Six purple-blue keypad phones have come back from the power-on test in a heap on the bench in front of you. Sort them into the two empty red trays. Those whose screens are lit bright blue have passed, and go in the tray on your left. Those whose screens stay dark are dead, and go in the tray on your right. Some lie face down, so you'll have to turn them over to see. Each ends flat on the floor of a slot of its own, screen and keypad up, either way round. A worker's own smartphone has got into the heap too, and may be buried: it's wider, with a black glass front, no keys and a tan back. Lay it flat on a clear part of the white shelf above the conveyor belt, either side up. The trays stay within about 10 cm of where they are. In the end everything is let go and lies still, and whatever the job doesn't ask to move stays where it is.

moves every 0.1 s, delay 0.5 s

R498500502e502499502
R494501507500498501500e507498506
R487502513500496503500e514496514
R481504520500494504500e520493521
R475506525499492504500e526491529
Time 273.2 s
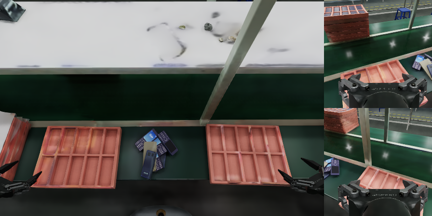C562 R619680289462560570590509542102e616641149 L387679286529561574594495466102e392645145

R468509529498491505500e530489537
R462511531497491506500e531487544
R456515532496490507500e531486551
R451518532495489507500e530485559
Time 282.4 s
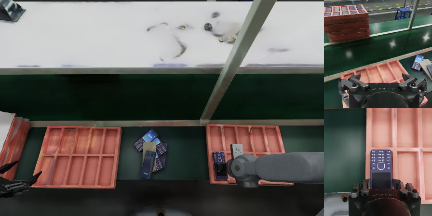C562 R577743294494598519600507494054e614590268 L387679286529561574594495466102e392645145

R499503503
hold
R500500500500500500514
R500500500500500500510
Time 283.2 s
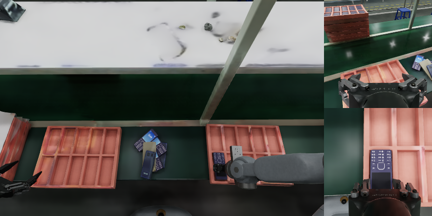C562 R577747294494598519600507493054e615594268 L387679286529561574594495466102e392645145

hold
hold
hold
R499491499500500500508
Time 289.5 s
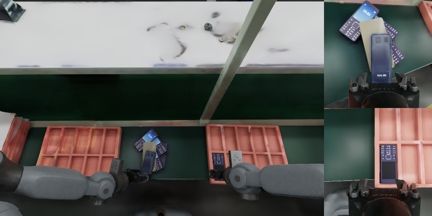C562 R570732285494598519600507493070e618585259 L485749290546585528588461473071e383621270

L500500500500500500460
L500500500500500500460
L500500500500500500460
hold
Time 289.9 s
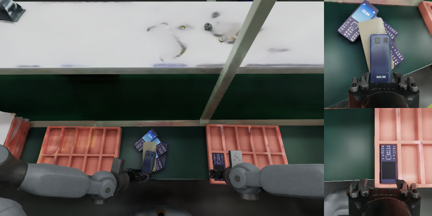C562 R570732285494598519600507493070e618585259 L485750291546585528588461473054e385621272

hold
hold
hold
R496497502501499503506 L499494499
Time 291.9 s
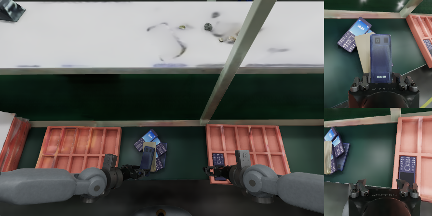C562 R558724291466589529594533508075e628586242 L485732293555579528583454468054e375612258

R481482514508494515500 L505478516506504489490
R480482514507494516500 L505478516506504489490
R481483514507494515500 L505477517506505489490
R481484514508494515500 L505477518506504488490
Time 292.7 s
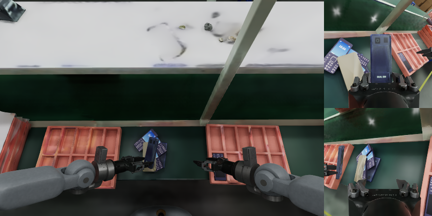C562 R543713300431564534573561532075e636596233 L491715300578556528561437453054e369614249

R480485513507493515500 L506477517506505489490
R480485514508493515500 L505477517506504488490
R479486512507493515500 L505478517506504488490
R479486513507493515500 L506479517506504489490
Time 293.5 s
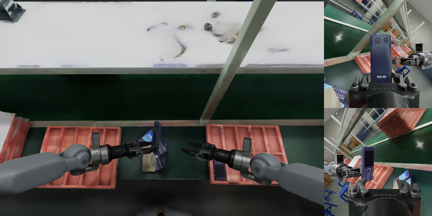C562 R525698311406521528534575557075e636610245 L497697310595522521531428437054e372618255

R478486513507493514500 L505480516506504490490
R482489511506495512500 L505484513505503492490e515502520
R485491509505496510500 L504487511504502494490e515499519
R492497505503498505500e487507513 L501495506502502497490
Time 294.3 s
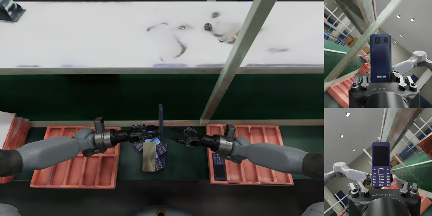C562 R507685320403478510493567574075e623626269 L502680319599490510501433426054e381624268

hold
hold
hold
hold
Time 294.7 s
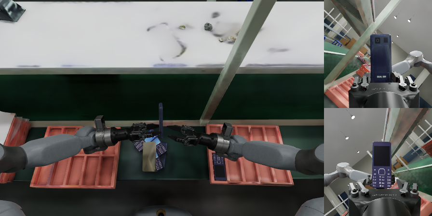C562 R506685321403477510492566575075e620627272 L502680320599489509500433426054e383624270

R494494506
R487487511
R483482514499500499500
R483481514
R489487507500500500460e492490507
R496494501500500501460e494494505
R500500498500499500460
R500501498500499500460
R500501498500499500460
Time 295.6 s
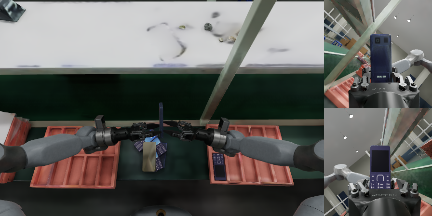C562 R501680326403479511493567574075e619624273 L502680320599489509500433426054e383624270

R500501498500499500460
hold
hold
hold
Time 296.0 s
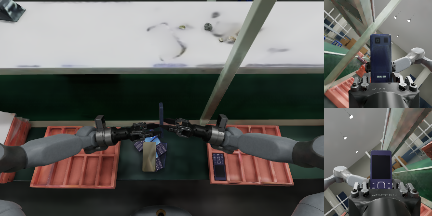C562 R500679327403478510493566574054e617622275 L502680320599489510500433426054e383624270

hold
L499500500500500500523
L499500500500500500523
L499500501500499500520
R499498503 L500501500500499501507
R499498503
R499498502 L500501498
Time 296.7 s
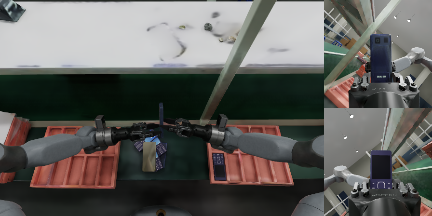C562 R500679327403478509492566574054e617622275 L502679320599489509499433426062e383624270

R500498502 L500503499
R500498501
L486489509
L472477518
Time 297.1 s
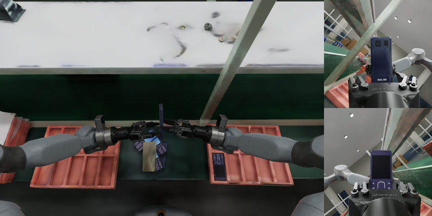C562 R500679326403479509492567574054e617622275 L502679321599489510500433426075e383624270

L477481518
L492494508
hold
hold
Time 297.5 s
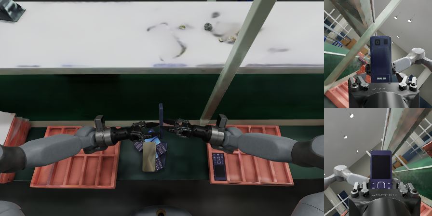C562 R500679327403478509492566574054e617622275 L501678320599490509500432426075e382623269

R500502501499501499490e501499499
R500509504497502496490e501496499
R502518506494504492490e500491499
R505528508492506488490e500487499
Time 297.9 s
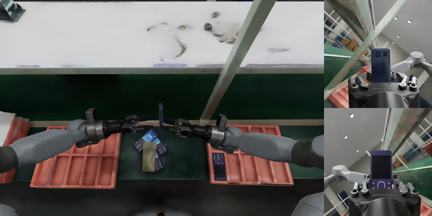C562 R500679327403479510493567574054e617622275 L495673325599490510501433426075e380621266

R509537508490507485490e500483498
R515546508488508481490e500481497
R523554506487510478490e500478496
R533558502487511476490e500475494
R544562495486511473490e501474493
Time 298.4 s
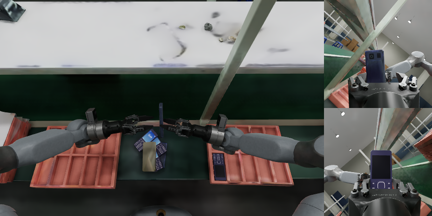C562 R502688330402493519507573568054e617618274 L495673325599490510501433426075e380621266

R555562490486511472490e501473491
R566558484486512471490e501473489
R576555477486512470490e501473488
R581546470487511471490e501473487
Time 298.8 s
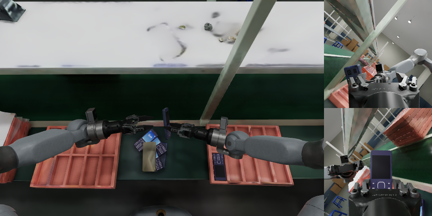C562 R515710332410529532542577549054e617609272 L495673325599490510501433426075e380621267

R584538465487511471490e501475487
R584529460488510473490e501477486
R578518459489508475490e501479486
R573512459490508477490e501482487
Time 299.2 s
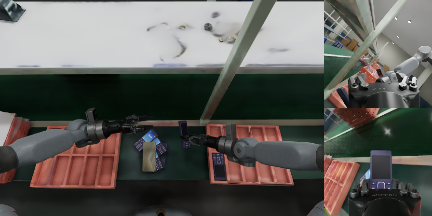C562 R539731326433565535574562526054e617600269 L495673325599490510501433426075e380621267

R561505463492506481490e500484488
R550502466492505485490e500488490
R537499474494504489490e500491492
R522499485497502494490e500494495
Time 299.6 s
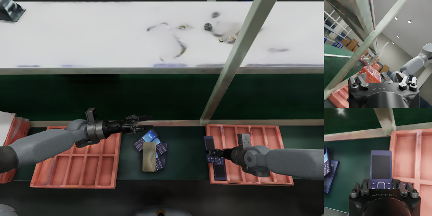C562 R574742309469591528595531504054e618591264 L495673325599490510501433426075e380621267

R509500492e500498498
R504501497
R502501498
R502501498
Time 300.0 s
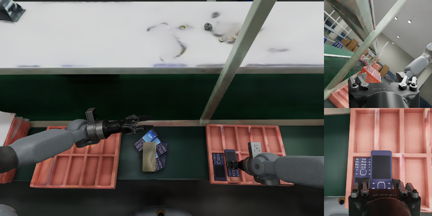C562 R595742295493598519599509494054e618585260 L495673325599490510501433426075e380621267

R502501498
R502501498
hold
hold
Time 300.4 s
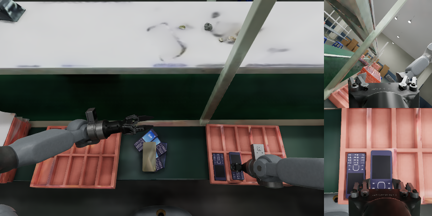C562 R596742294494598518600507494054e618585259 L495673325599490510501433426075e380621267

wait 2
R500505499
R500509499
R500510501
R500509503
R499507504
R499505505
R499502505
R499500504
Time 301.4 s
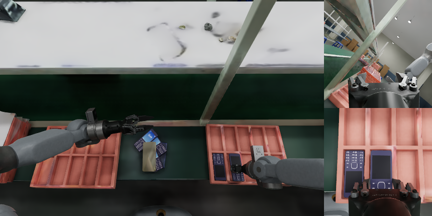C562 R596746293494598517600507494054e618587260 L495673325599490510501433426075e380621267

R499499503500500499514
R499499503500500499510
R498499502500500500508
hold
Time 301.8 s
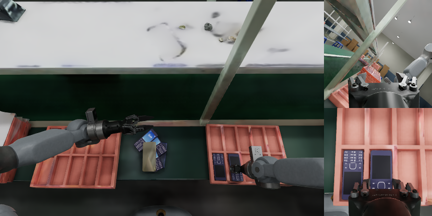C562 R596748293494598517600507494054e618589262 L495673325599490510501433426075e380621267

hold
hold
hold
hold
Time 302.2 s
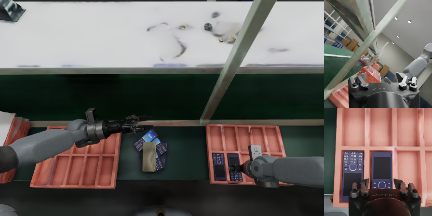C562 R596747294495598518600506494062e618589262 L495673325599490510501433426075e380621267

hold
R500492499500500500509
R499483498500500500509
R493477491500500500506
R487475483
R482472476
R481470475
R488481485
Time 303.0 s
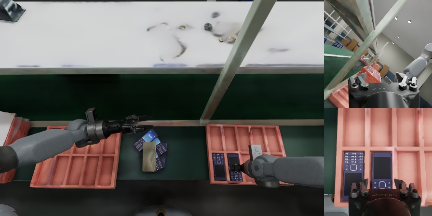C562 R596744294495598517600507494069e617586260 L495673325599490510501433426075e380621267

R496494494
hold
hold
hold
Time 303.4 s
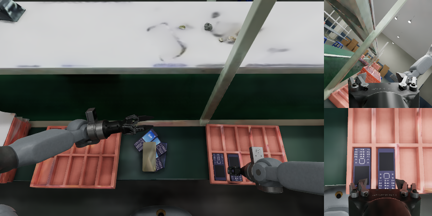C562 R590733286495598517600506493070e616578255 L495673325599490510501433426075e380621267

L498502500e500499499
L492505500500498503500e496495495
L482511501499495508500e491488487
L472515501499493511500e487482479
L465519499499491512500e485481473
L459522497498489513500e483481466
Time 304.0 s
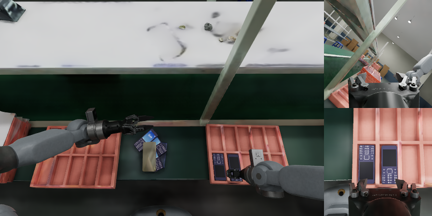C562 R589732285494598517600507494070e615575252 L495673325599489510500433426075e379620265

L455522494497487513500e482482460
L455522490497486512500e482486455
L458523486496485510500e482493452
L465524482495485507500e484501450
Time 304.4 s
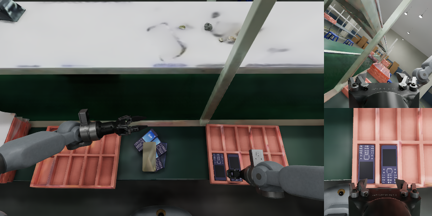C562 R589732285495598517600507494070e615575252 L482681327597506522521435427075e374613256

L477522479496486505500e486509451
L490520477496488503500e488516454
L504516477496490500500e491522459
L516512478496491498500e493528465
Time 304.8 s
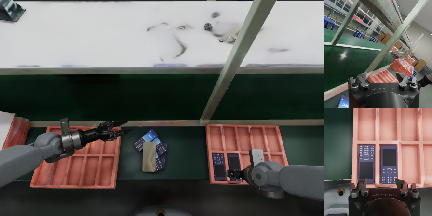C562 R589732285495598517600507494070e615575252 L465689326589522539544438435075e367610242

L527508479497493496500e496531472
L536502481498496495500e498533480
L538498484499498495500e499532486
L538495485499499495500e501528491
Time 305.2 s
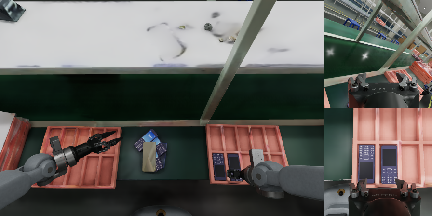C562 R589732285495598517600507494070e615575252 L458698319579530554559438449075e362615224

L534494487499500496500e501523496
L527493490500501497500e501517498
L517495494e501511500
L508498497e500505500
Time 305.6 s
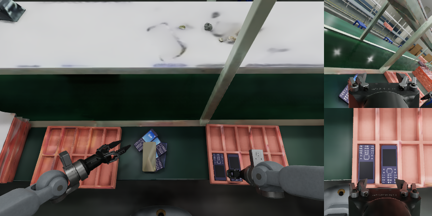C562 R589732285495598517600507494070e615575252 L471701311575528559560433456075e360628214

L503500499
hold
hold
hold
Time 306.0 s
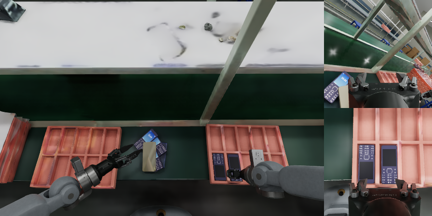C562 R589732285495598517600507494070e615575252 L479699308576526559558431456075e360634213

L500502500e500502500
L499508502498497501500e501506500
L497517505497494502500e501511501
L499523505496492503500e502517503
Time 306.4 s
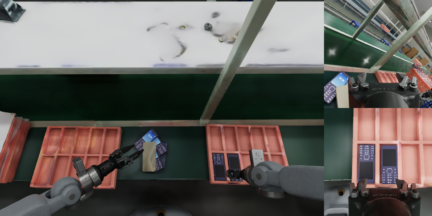C562 R589732285495598517600507494070e615575252 L480699308577526559557431456075e360635212

L500530506495491504500e504522505
L504533504494491504500e505525508
L506537502493490505500e506527513
L509539498492491506500e508527517
L513538494492493507500e509526522
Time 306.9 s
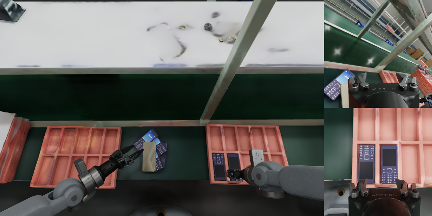C562 R589732285495598517600507494070e615575252 L478706310571531564563432464075e361639213

L515536491492494508500e510524526
L516533487493495509500e512522530
L515530485494497510500e512518532
L511527484494499510500e512513532
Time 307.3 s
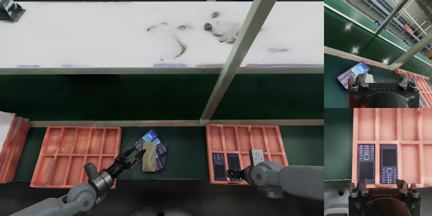C562 R589732285495598517600507494070e615575252 L480721311558544569573435480075e364650218

L507522486495499510500e512508531
L503517487497499510500e511506529
L502512489498500508500e510503525
L500509492499501506500e507501518
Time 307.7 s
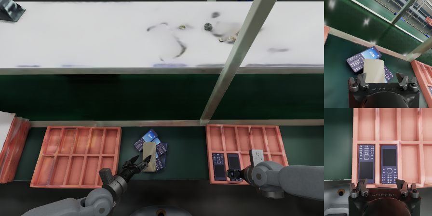C562 R589732285495598517600507494070e615575252 L485737307545558568583445493075e368658229

L500505496500501504500e505500511
L500502498e502501505
hold
hold
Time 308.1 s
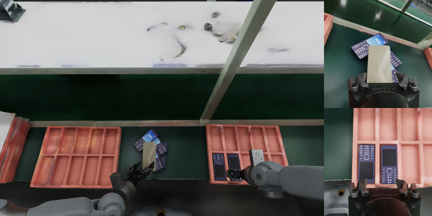C562 R589732285495598517600507494070e615575252 L486745301534568565591458496075e373661240

hold
hold
L501500502500499500510
L501501504500499500510
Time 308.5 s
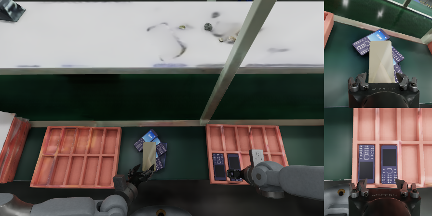C562 R589732285495598517600507494070e615575252 L486746300533568565592460495075e375662243

L502501505500500500508
L500501506
L501501506
L501501506
L502501505
L502501505
